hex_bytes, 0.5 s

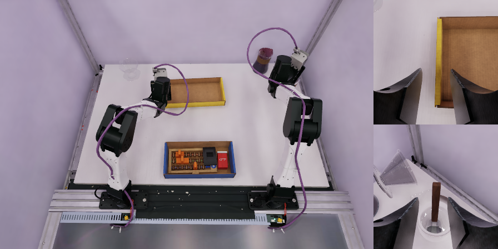R 495 810 737, 75 20 63, 65 -2 -76, 40. L -144 888 692, -8 45 89, 100 4 7, 40. Camera 966, -2 87 49, 100 2 0

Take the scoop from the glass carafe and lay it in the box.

8008008008008008008857BF8078CD8048697FC8AF
